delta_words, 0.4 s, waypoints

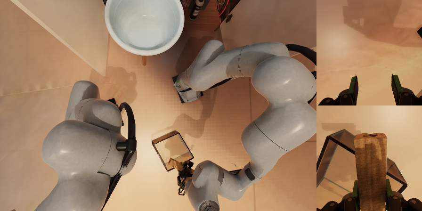R 203 781 -324, 0 100 -1, -47 -1 -88, 38. L -401 684 -412, 8 97 21, 35 -23 91, 55. Camera 962, 9 100 5, 100 -9 0

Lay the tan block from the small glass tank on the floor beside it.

R right 23 up 1 near 60 tipaway 1 ccw 31 tipleft 1 close 38 L right 159 down 8 near 39 tipnear 3 ccw 8 tipleft 1 close 1
